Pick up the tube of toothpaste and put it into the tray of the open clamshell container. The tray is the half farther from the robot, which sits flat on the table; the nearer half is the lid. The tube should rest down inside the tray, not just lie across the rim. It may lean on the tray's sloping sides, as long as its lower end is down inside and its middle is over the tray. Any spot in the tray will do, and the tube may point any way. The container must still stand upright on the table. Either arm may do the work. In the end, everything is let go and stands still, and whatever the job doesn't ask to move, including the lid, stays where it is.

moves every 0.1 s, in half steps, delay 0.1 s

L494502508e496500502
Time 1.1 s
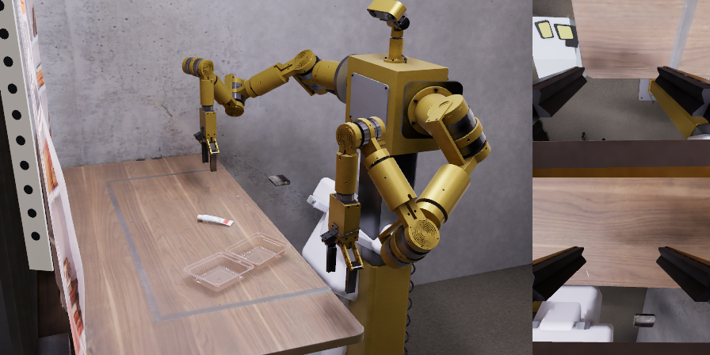C520 R445695799500600500464500593092e468643845 L543696585499600500466499594092e581648559

L471502531505502503500e483498510
L447504561508504506500e466496520
L426508590510506507500e450494533
L405508616511510508500e434488544
L391508639512510511500e425482554
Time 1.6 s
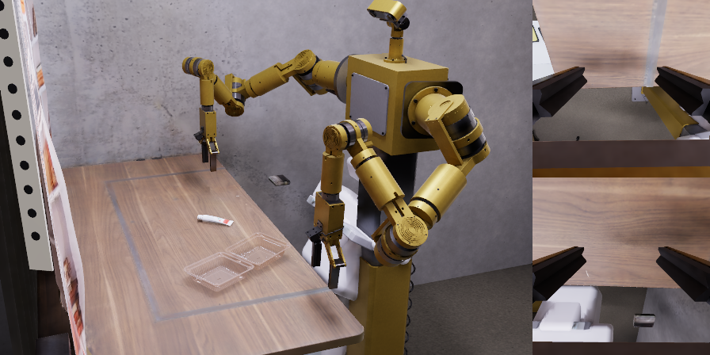C520 R445695800500600500464500593092e468643845 L532699599496600506469493595092e574648563

L382504656511510515500e419476565
L377502670510514517500e414470576
L378500676506516519500e414460586
L376496682504516522500e417452596
L379490684500516527500e423446602
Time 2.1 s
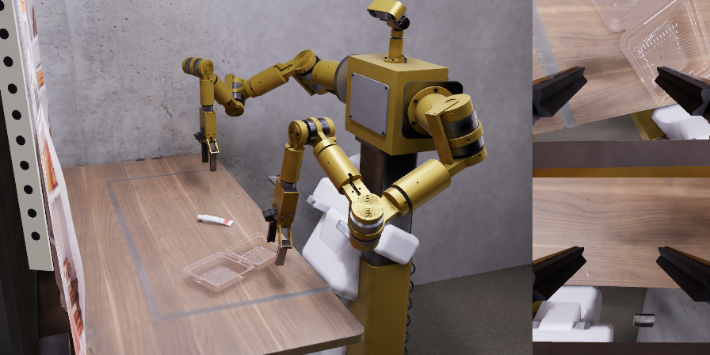C520 R445695800500600500464500593092e468643845 L500702641483597516480480596092e554641581

L388482678498518530500e432442606
L392478669496520534500e445438605
L397472662494522535500e453436607
L408464650493522537500e466438603
L421458635492522536500e477442594
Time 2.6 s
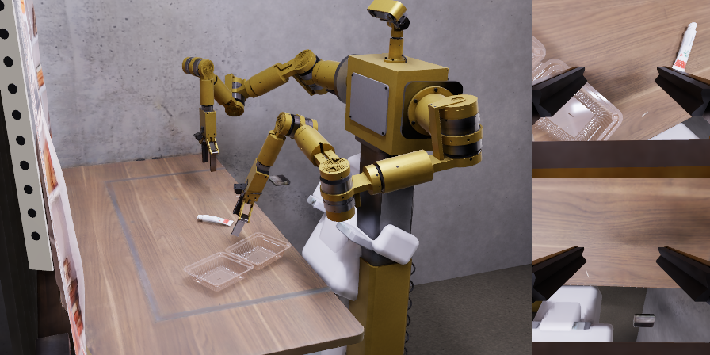C520 R445695800500600500464500593092e468643845 L471699685459589520502479598092e540628607

L432456623493522534500e485446587
L446456607494520530500e492454573
L460462584493518524500e498464562
L471466565496514519500e500472544
L485476538497508510500e500482524
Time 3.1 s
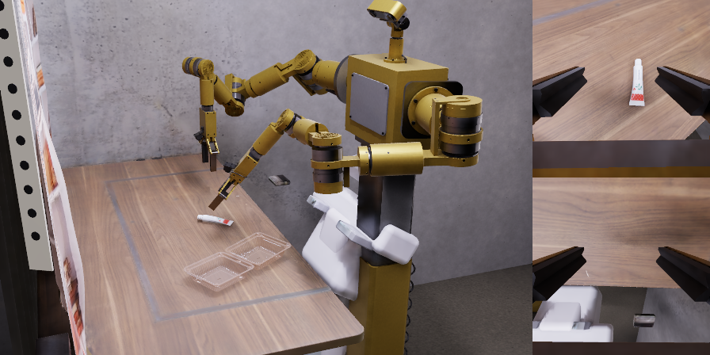C520 R445695800500600500464500593092e468643845 L454690714440576524524488596092e536617626

L495488514e499490512
L500492507
L499492504
L499492504
L500492503
L500494503
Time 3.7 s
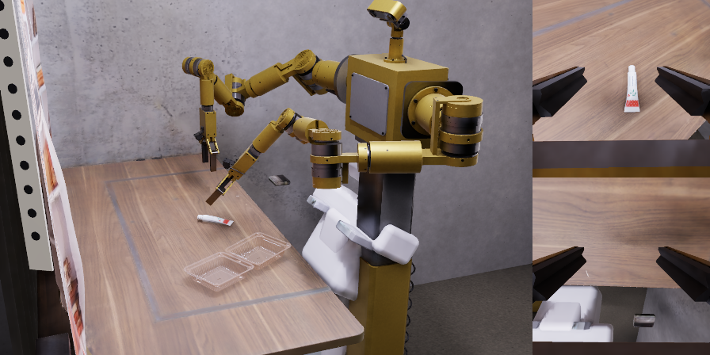C520 R445695800500600500464500593092e468643845 L453689715439575524525490596092e536615629

L499496502
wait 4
L499500512
L498500523
L499504529497502500500
L501506530
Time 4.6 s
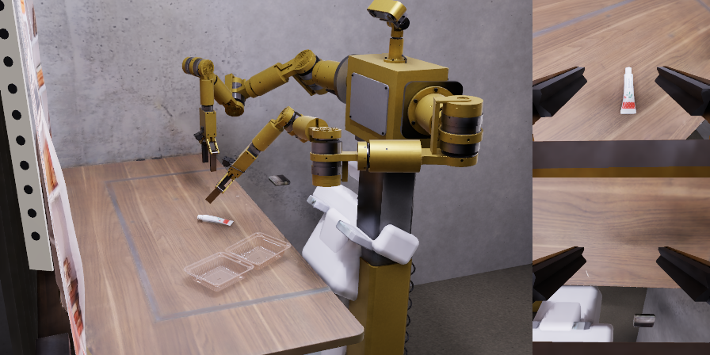C520 R445695800500600500464500593092e468643845 L453689718439575524526490596092e537615632

L499510529
L501516526498502499500
L502522518497502498500
L500524517496500499500e507500532
L501526513496500499494e507502527
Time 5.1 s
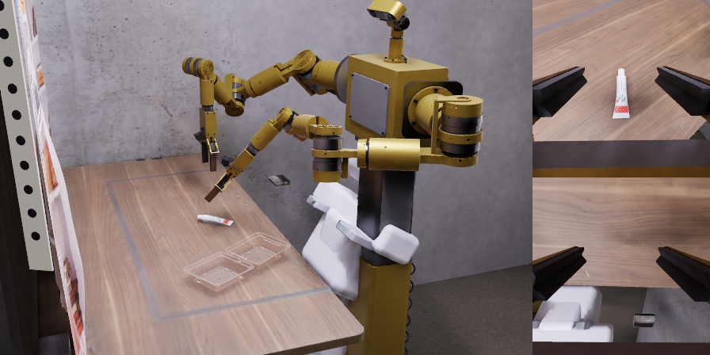C520 R445695800500600500464500593092e468643845 L452691724439576523527492596092e538615640

L501526508496502499494
L501528506498502499486
L502530504498500499490
L502530501498500499486
L500528503498500499491
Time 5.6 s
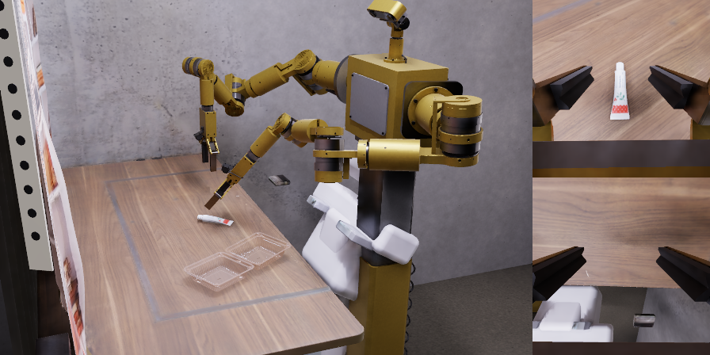C520 R445695800500600500464500593092e468643845 L452698725440577522527494596076e540618645

L502530501498500499486
L503530502500500500490
L502530501500500500486
L500530500500500500490
L500530500500500500486
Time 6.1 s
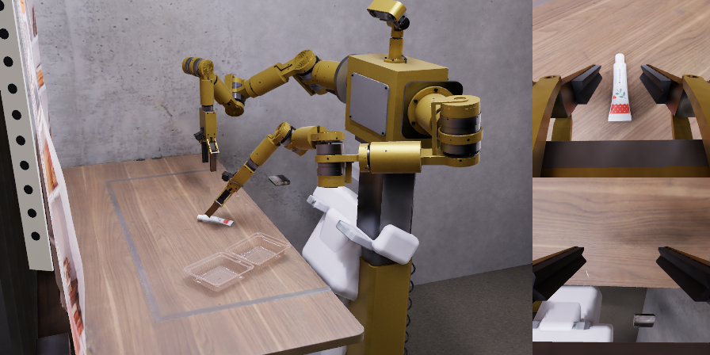C520 R445695800500600500464500593092e468643845 L452705726440577521527495596054e541622646

L503528500498500499490
L503518500498500499493e500498503
L502506501500500500486e498492499
L497496498500500500493
L498498499500500500486
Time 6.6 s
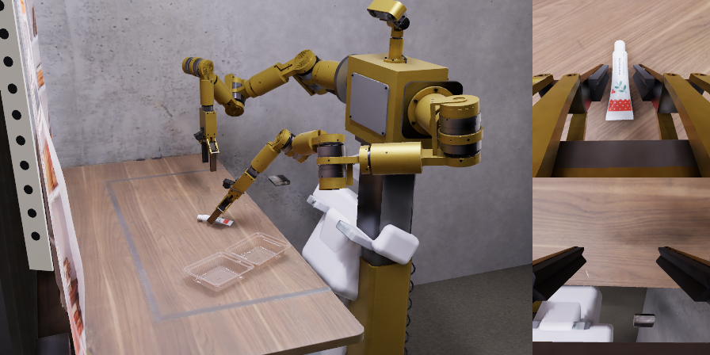C520 R445695800500600500464500593092e468643845 L453711726441578521527495596033e542624648

L498500499500500500486
L500500500500500500486
L500498500500500500488
L500488500500500500489
L500478497500500500490
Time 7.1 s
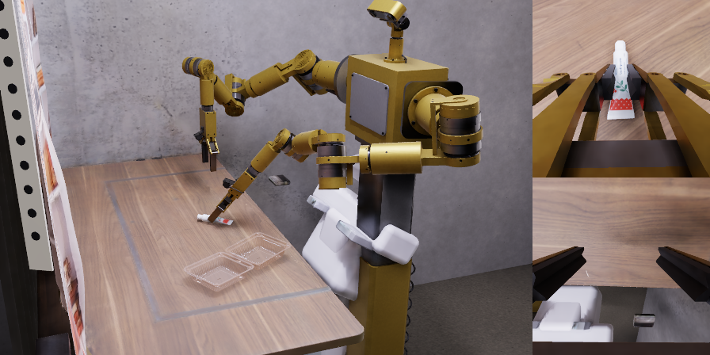C520 R445695800500600500464500593092e468643845 L453711726441578521528495596016e542623648

L499474494500500500494
L499474492500500500494
L499474492502500501494
L500474490
L500476483
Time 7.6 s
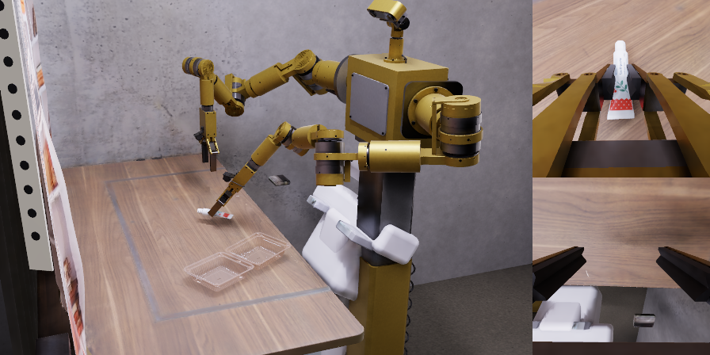C520 R445695800500600500464500593092e468643845 L454705725441578522528495596016e540619645

L500478483
L498486489
L498494496
hold
hold
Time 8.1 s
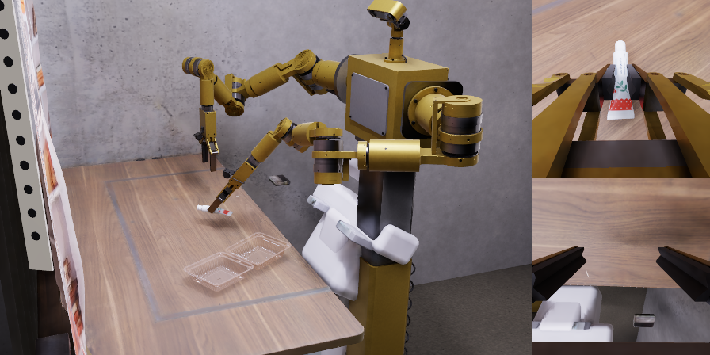C520 R445695800500600500464500593092e468643845 L454701722441577522528495596016e539617641

hold
L494498491500496500490e500500503
L478494462501482498490e500500503
L459488427505462496490e500502503
L449484392508444496490e502506504
L451482362510432497490e502506504
L463484338511422498490e502506501
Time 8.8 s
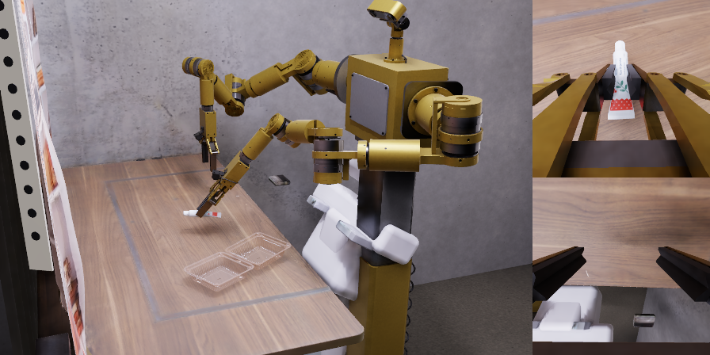C520 R445695800500600500464500593092e468643845 L442696698437578500487489599016e539617642

L482488318511412498490e502508504
L507494311511410498490e504510505
L533498315510408497490e502510504
L558502325507410497490e503508507
L577502346504416498490e502508501
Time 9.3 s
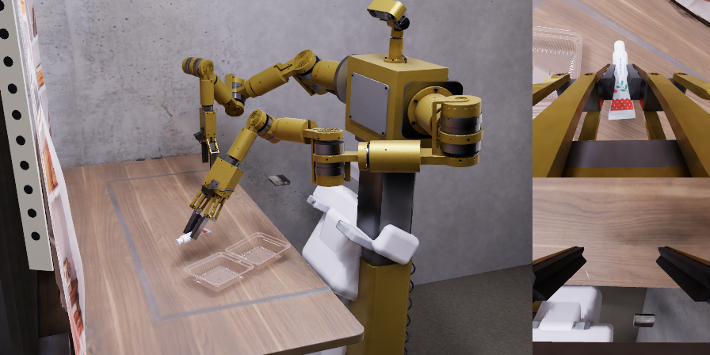C520 R445695800500600500464500593092e468643845 L445694653453580463422482560016e539619642

L582504374503428500490e501508498
L579502399501440498490e500510497
L566506432500456497490e502506504
L541504463498472499490e503500507
L514500488498492499490e501498506
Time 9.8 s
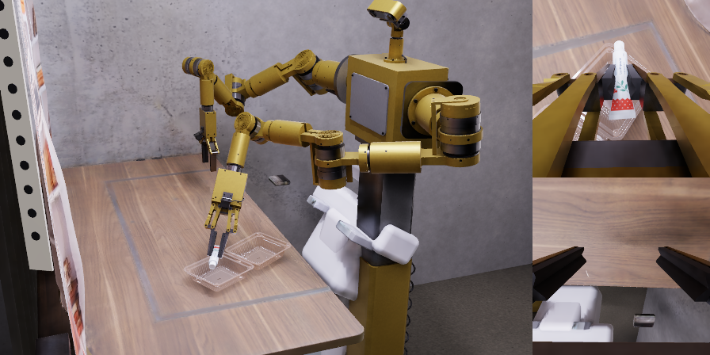C520 R445695800500600500464500593092e468643845 L465695625481581445402483508016e540621642

L501496496
hold
hold
hold
L500506507502502501490
L501514516503504502490
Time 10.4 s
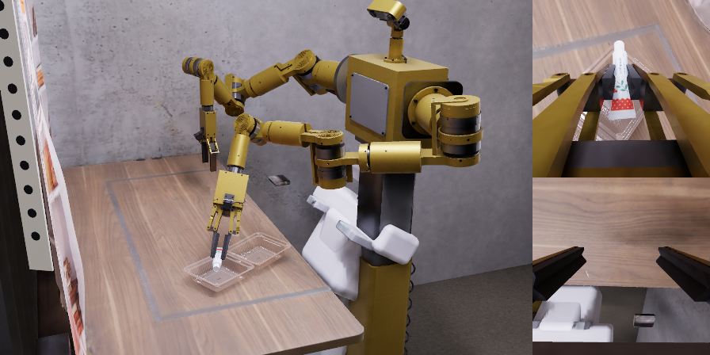C520 R445695800500600500464500593092e468643845 L465695625482581444402482506016e540621643

L502522511
L501528506500502500490
L500528503
L502528501e499506494
L502526501e499504494
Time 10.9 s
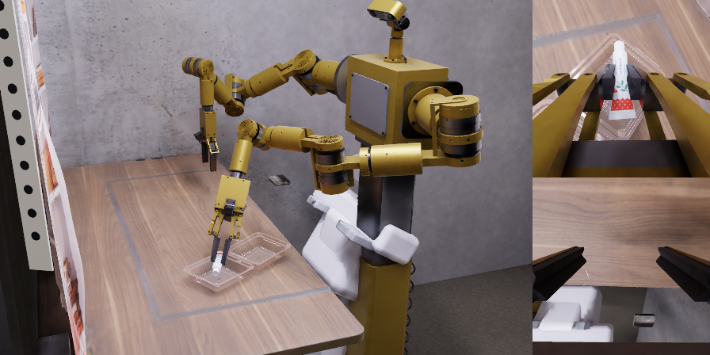C520 R445695800500600500464500593092e468643845 L466701627480581446402482508016e540624641

L498520496
L500524497
L503524500
L502514501500500500525
L500504500500500500525
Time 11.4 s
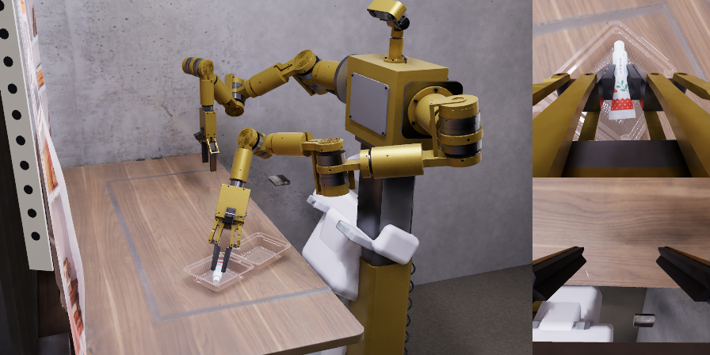C520 R445695800500600500464500593092e468643845 L466707627480581445402482508018e541626642

L500500500500500500519
Le495492489
L500490500e493484485
L498476496
L500476503
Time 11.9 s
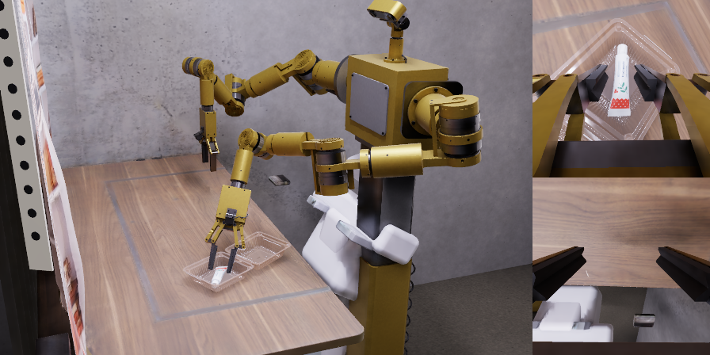C520 R445695800500600500464500593092e468643845 L466707627480581445402482509039e540625642

L501478506
L501476506
L503476507
L503478507500500500508
L503478507500500500508
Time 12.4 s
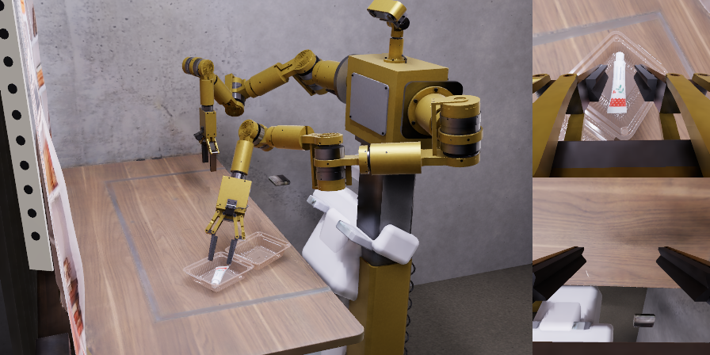C520 R445695800500600500464500593092e468643845 L466700628480581445402482508041e539621641

L505478511502500501535e495476494
L505478511502500501531e495474494
L500486503500500500520
hold
hold
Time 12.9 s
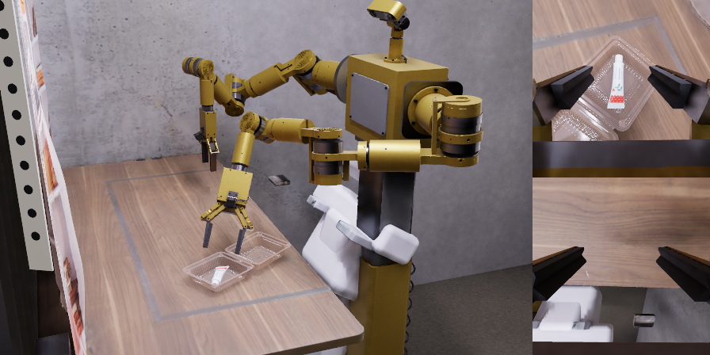C520 R445695800500600500464500593092e468643845 L467696629480581445402481508076e538617640

hold
hold
hold
hold
hold
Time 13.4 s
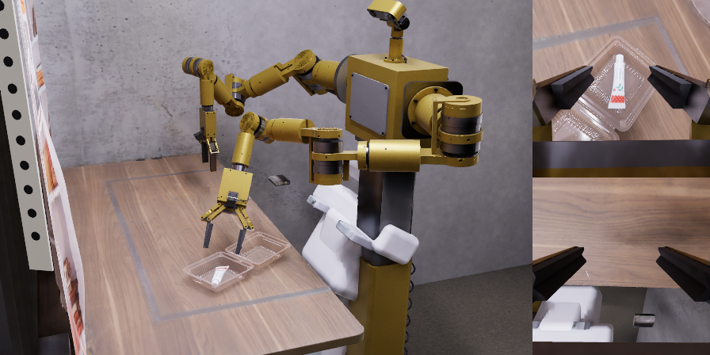C520 R445695800500600500464500593092e468643845 L467696629480581445402482508076e538617640

L508486499500500497500e499492502
L532454496497496490500e499476502
L557420496495494487500e498460506
L569398500496494485500e498452503
L565404502496496485500e499454504
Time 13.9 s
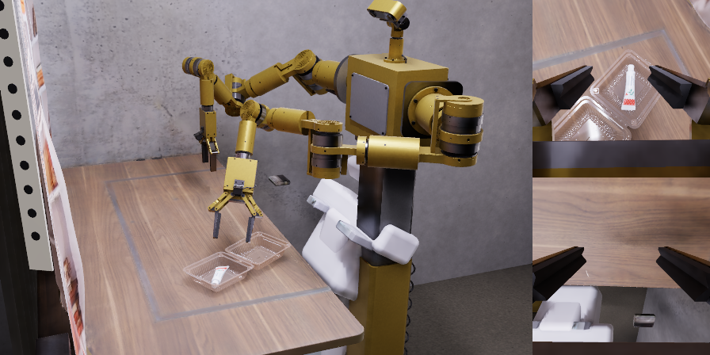C520 R445695800500600500464500593092e468643845 L479682628491581442400492504076e538611640

L542434503497498490500e503466507
L515474503e500486503
L502494501
hold
hold
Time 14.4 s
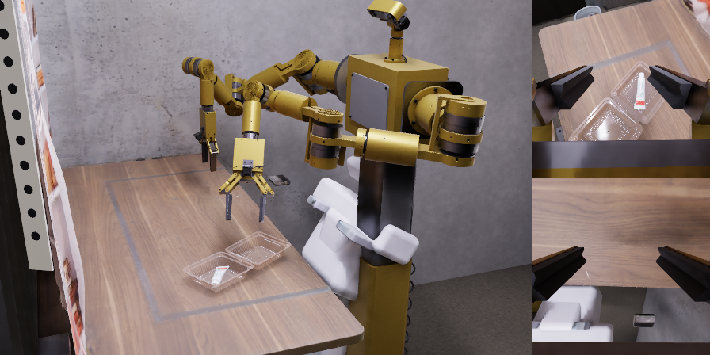C520 R445695800500600500464500593092e468643845 L484673628494581441400496504076e538606641

hold
hold
hold
hold
hold
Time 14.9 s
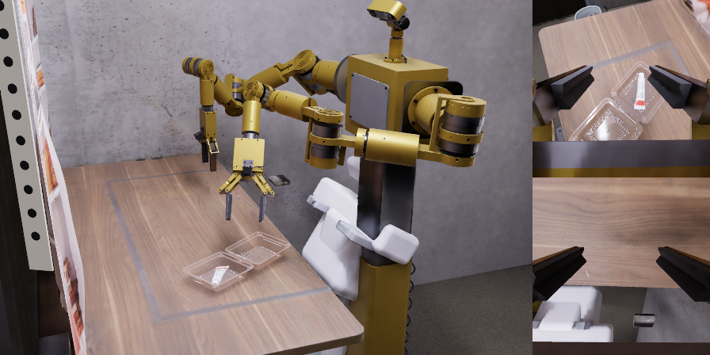C520 R445695800500600500464500593092e468643845 L484673628494581441400496504076e538606641

hold
hold
hold
hold
hold
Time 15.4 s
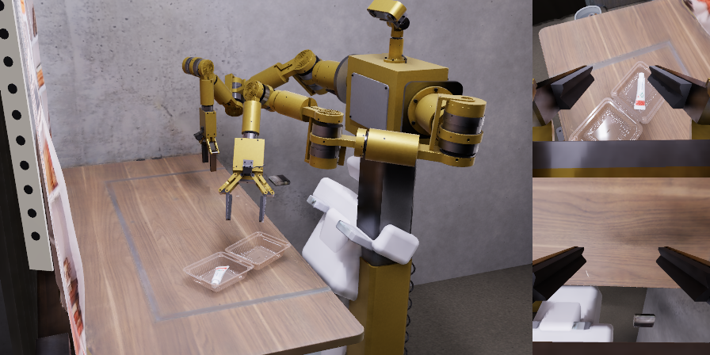C520 R445695800500600500464500593092e468643845 L484673628494581441400496504076e538606641

done
